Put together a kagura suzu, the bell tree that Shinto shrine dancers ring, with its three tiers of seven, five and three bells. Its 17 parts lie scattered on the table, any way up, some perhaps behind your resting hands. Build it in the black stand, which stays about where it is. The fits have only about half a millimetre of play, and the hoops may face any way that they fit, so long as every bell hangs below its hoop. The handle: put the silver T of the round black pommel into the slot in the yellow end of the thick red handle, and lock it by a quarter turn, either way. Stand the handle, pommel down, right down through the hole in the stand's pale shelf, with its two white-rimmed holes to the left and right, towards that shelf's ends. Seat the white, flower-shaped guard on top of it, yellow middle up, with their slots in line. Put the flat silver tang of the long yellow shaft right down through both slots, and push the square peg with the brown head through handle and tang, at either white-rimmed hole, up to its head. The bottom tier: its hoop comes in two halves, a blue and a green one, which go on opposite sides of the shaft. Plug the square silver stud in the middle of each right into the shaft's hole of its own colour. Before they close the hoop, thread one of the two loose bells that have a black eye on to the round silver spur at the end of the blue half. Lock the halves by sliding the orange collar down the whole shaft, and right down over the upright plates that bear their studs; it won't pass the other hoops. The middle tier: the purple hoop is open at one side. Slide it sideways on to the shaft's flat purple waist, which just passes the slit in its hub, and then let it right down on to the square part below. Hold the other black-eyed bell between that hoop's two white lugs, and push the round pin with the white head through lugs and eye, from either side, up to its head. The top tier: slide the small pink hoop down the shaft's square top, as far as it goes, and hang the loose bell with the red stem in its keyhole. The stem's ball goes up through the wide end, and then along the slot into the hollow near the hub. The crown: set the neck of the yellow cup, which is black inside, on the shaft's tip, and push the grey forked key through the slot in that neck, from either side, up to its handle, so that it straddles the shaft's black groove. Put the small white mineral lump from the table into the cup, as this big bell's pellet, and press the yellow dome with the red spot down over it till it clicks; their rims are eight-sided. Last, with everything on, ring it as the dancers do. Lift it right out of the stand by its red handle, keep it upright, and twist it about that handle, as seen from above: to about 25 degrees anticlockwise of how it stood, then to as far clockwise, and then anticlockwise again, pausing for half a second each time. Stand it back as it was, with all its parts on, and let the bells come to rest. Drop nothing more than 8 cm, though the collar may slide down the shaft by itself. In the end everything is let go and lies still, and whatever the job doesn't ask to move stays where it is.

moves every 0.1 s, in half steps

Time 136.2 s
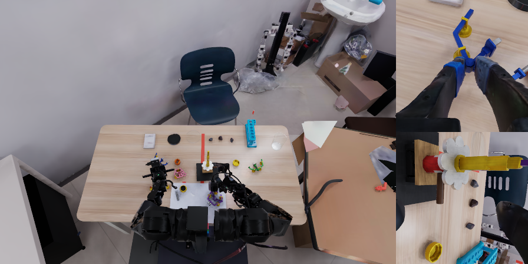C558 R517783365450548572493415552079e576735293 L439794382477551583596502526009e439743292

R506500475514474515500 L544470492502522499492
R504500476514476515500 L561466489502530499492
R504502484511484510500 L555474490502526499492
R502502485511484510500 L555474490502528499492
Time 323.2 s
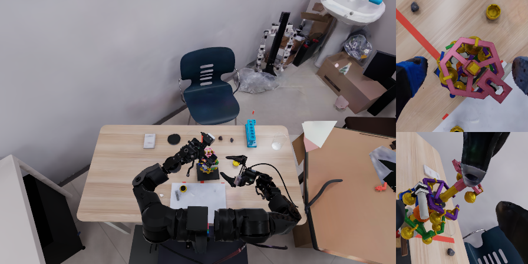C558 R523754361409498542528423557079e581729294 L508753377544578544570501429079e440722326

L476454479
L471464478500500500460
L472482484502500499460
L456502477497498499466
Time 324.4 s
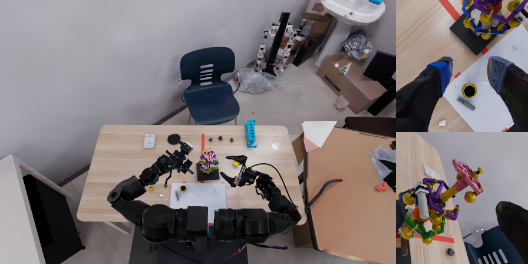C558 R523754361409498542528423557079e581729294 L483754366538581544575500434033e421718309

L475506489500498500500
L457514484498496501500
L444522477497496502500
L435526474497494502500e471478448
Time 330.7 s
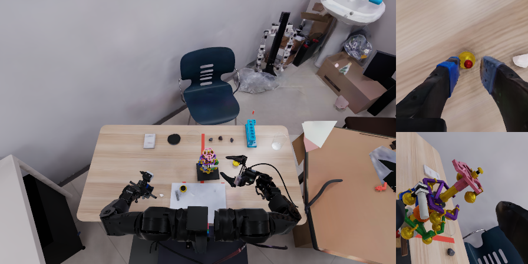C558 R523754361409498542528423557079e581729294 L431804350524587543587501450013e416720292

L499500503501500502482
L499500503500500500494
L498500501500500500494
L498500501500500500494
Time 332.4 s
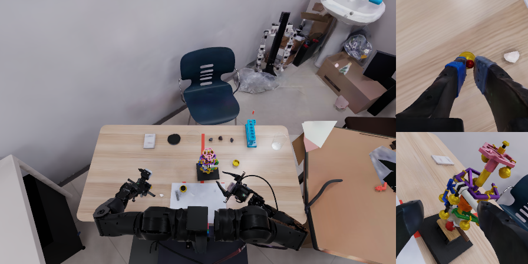C558 R518760349424508565557459572045e584726279 L430796350524587543586502449007e412713290

R487518459468518512500
R485516460468518512500 L526484501502506499494
R485516460468518512500 L550468502502514499494
R488510472479512508500 L544472504502512499494
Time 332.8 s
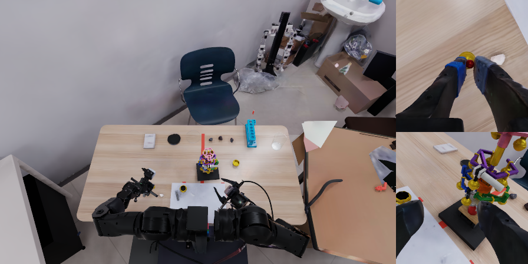C558 R516763343432517571568479570045e584725274 L436793350526587541584501445007e412712290

R489508478483508506500e493502476 L546476503502514499494
R491508482484510508500 L554470505503518498494
R491508482482512509500 L569464506505522497494
R493506488489506504500 L568466504503522498494
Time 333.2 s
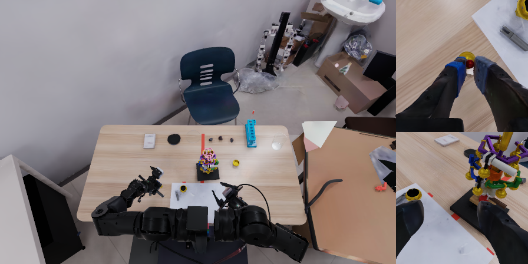C558 R515765339436522573573489568045e582726270 L447788349532587538577500436007e412712290

R495500496 L570466504503522498494
L570466504505522497494
R498500501 L574466502504522495494
R498500501 L572466503502522496494
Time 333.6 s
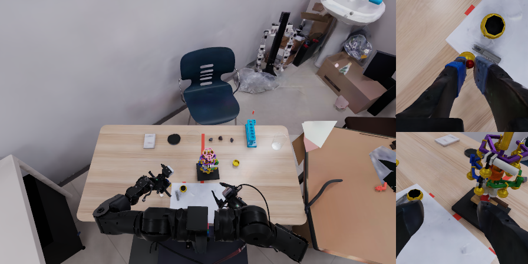C558 R514765339436523573573490567045e582726270 L460783349538586534567499426007e413713292

R498500504 L572466503503522498494
R492502510 L574466502505524497494
R486504515 L573466501504524495494e519534516
R482504520 L570468500502522496494e523536519
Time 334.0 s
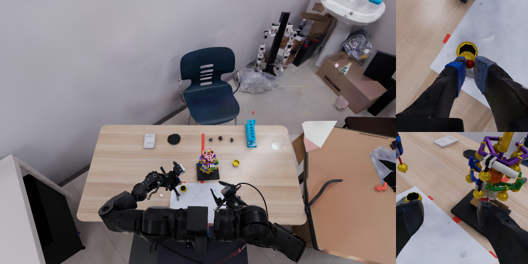C558 R513765341437522574574491566045e581728270 L473777349544585528555499417007e416719296

R489506513 L571468502504520495494
R496502505 L572468499503524498494
L571468502503524498494
L571468502502522496494
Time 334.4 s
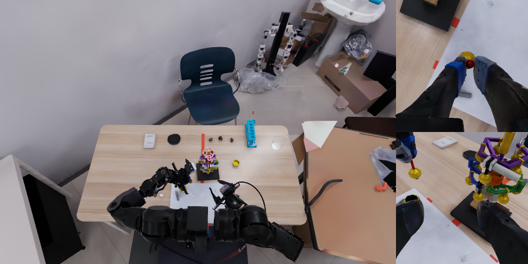C558 R512765343437522574574491566045e580729271 L486771349549584523543500410007e421724302

L570470500502522496494
L566472500503522498494
L540482501502514499494
L533484501502510499494
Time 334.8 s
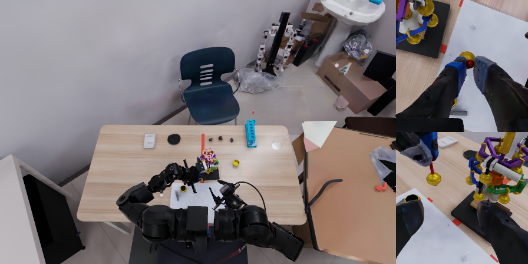C558 R512765343436522574574491567045e580729271 L498766348553583517532500405007e427728308

L529488501502510499494
L533486501502510499494
L523490503501508502494
L521492504502508499494
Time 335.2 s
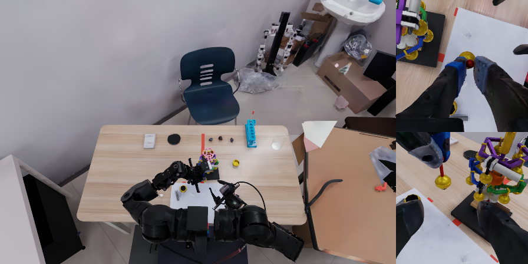C558 R512765343436522574574491567045e580729271 L503764348554583515526500403007e430729312

L516494504
L514494501500506500494
L514494501
L514494503500504500494
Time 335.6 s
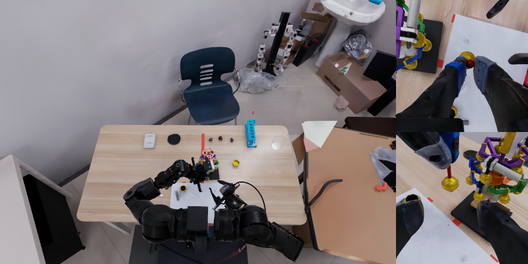C558 R512765343436522574574491567045e580729271 L506763348555582513523500403007e432729314

L513496502500504500494
L507496503
L502500503
L500500504
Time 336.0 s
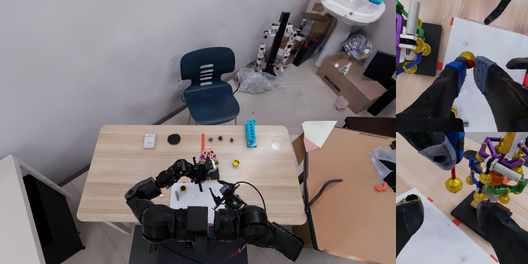C558 R512765343436522574574491567045e580729271 L507763348556582512522500402007e433729315

hold
hold
hold
hold
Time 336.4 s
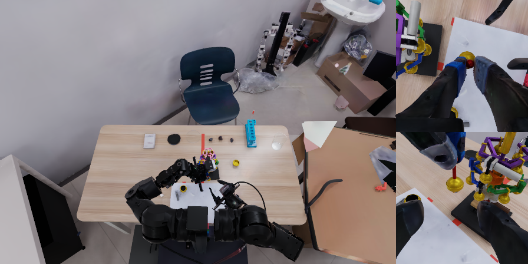C558 R512765343436522574574491567045e580729271 L507763348555582512522500402007e434729315

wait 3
R498502501
hold
R498500501
R494500506
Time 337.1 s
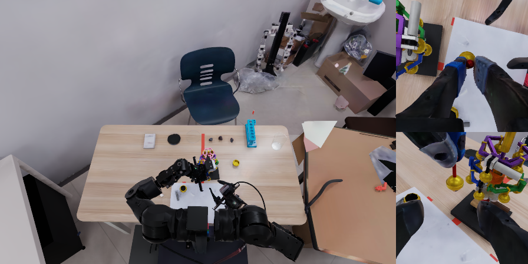C558 R512765343436523574574491567045e580730272 L507763348555582512522500402007e434729315

R492500510501498502500
R487504517
R486506520503498501500
R485504518
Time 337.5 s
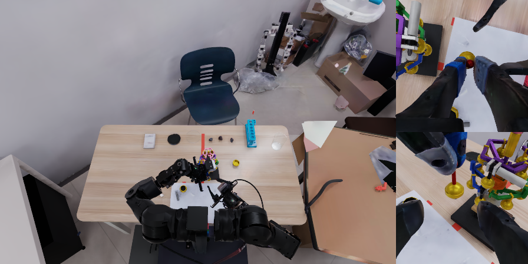C558 R509766346435522573573491568045e578732273 L507763348555582512522500402007e434729315

R491504512
R492502510
R492504510
R490502511
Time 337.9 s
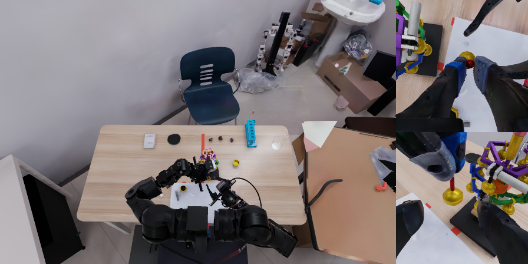C558 R508767348435521573573490568045e576734275 L507763348555582512522500402007e434729315

R488504512
R488504512
R492502507501500502460
R497500502501500502460
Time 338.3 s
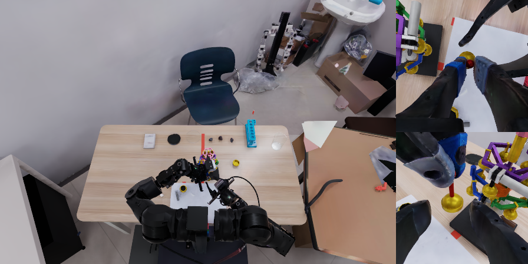C558 R506767349435521573573490568025e575736276 L507763348555583512521500402007e434729315

R500502500500500500469
R500498500500500500482
R500498500500500500482
R498498501501500502482
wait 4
L500500500500500500514
L500500500500500500512
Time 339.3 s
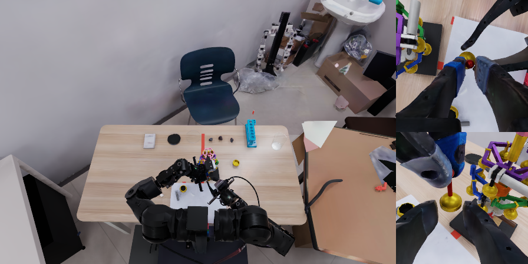C558 R506768349435521573573491568019e575736276 L507763348555583512521500402013e434729315

L500500500500500500509
hold
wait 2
L489484497
L477468497
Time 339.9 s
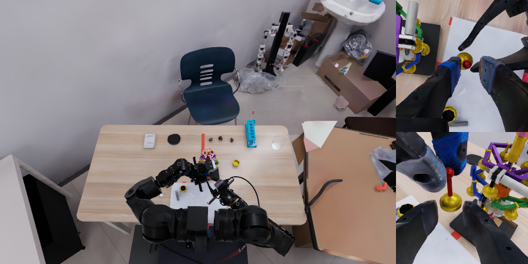C558 R506767349435521573573491568019e574736276 L506761348556582511521499402018e433729315

L471460499
L473460498
L485476498
L493490500
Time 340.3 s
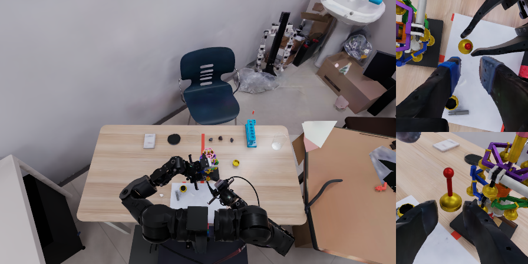C558 R506767349435521573573491568019e574736276 L502756347556582511521499402018e429725314

hold
hold
L489486497
L481474495
L482482501508494493540
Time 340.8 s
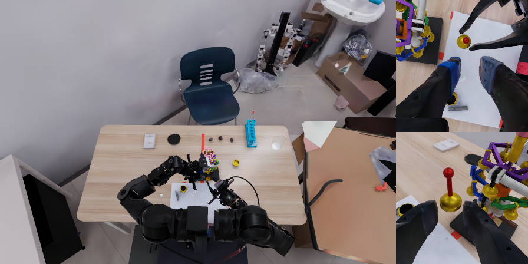C558 R506767349435521573573491568019e574736276 L500752347556582512521500402024e427724313

L486494504510490485540
L484504500509488476540
L483504503513486471530
L480508505515484470518
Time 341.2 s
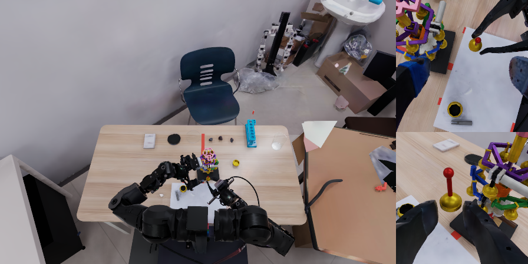C558 R506767349435521573573491568019e574736276 L497752349568569526531504405077e421723304

L480510502515482470506
L480510502513482471500
L482510501512484469500
L483508506514484468500
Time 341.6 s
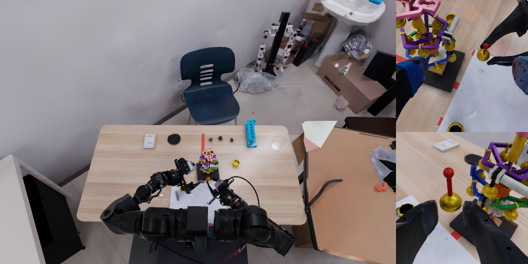C558 R506767349435521573573491568019e574736276 L495752350578547541543507410080e417722293

L478512506512482469500
L478512506512482469500
L476514507512482469500
L479514508512480469500
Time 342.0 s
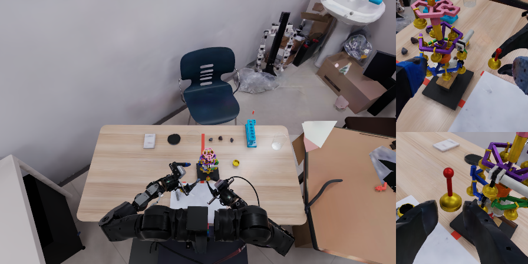C558 R506767349435521573573491568019e574736276 L492752352581524554554505416080e417722286

L481514507510480471500
L480512505512482469500
L479512508513482471500
L480512510513482471500
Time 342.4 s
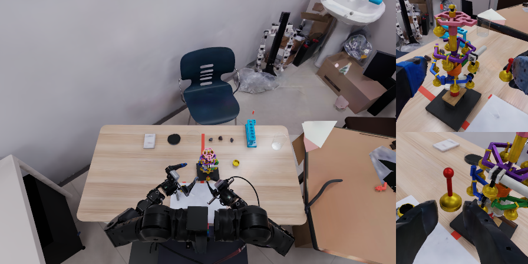C558 R506767349435521573573491568019e574736276 L489753355576499565565500424080e421728282

L480510510515482470500
L479512508514482468500
L481516507512482469500
R503498501 L489514502506490483500
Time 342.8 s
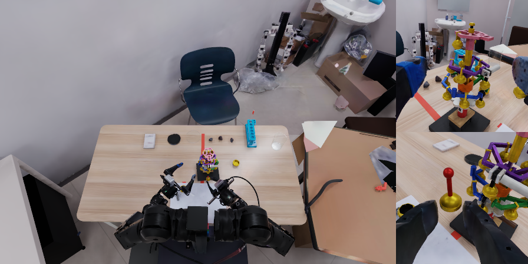C558 R506767349435521573573491568019e574736276 L485753357565477572573492432080e427735281

R505494504 L497510499
R503492505
R503494505498500501490
R508482516496500505490
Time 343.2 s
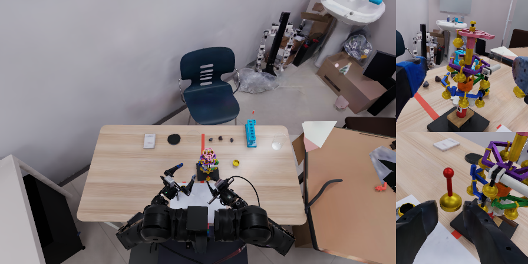C558 R506767350435522572573493568019e575736276 L485754357565476573573491432080e428736281

R511470526497500507490
R512464532500500507490
R507478519
R505488516
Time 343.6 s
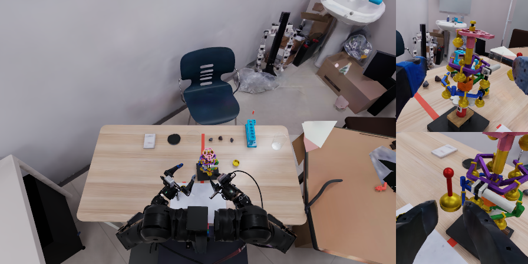C558 R508763354434520572573496568019e576735278 L485754356565476572573491432080e428736281

R500492516499500503490
R501494521
R501496521
R499498517
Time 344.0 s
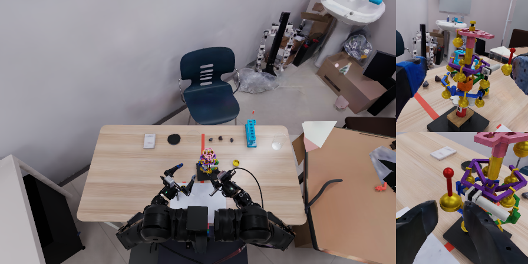C558 R508762357433520572573497568019e575736280 L485754356565476572573491432080e428736281

R499498517
R499498517
R499498514
R499498510
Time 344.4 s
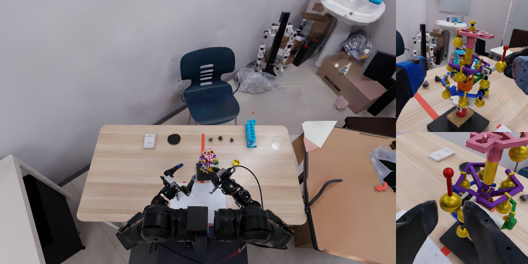C558 R508762360434520572573497568019e574737282 L485754356565476572573491432080e428736281

R500498504
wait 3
R499498503
hold
R499498503
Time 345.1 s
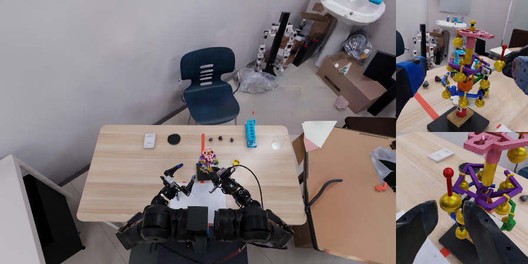C558 R508762360434520572573497568019e574737282 L485754356565476572573492432080e428736281

hold
R501498509501500502490
R500498516500500504490
R502498522
R500498523
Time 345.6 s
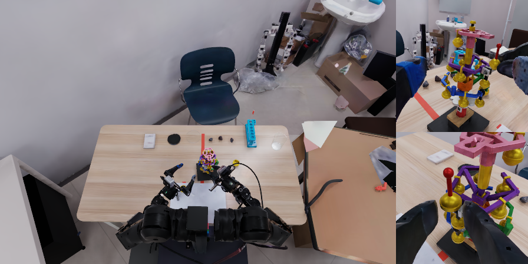C558 R508762363433519572573499568019e573738284 L485754356565476572573492432080e428736281

R499498514
R498500513
R498502513
R498502513
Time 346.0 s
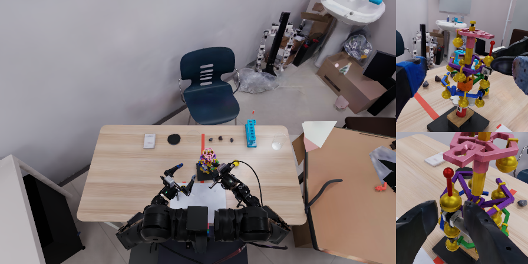C558 R508762366433518572573498568019e572738286 L485754356565476572573492432080e428736281

R498502513
R497502514
R497502514
R498500508
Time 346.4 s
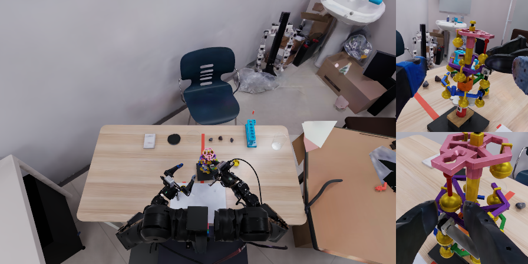C558 R507762369434518572573498568019e571739288 L485754356565476572573492432080e428736281

hold
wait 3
R502502499
R502498499497500499490
R503496498
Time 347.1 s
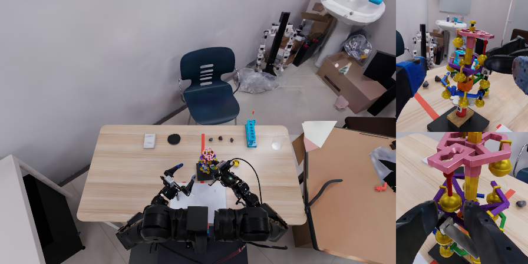C558 R507762369434519572573499568019e571739288 L485754356565476572573492432080e428736281

R502494499
R502492499
R502492499
R504490500
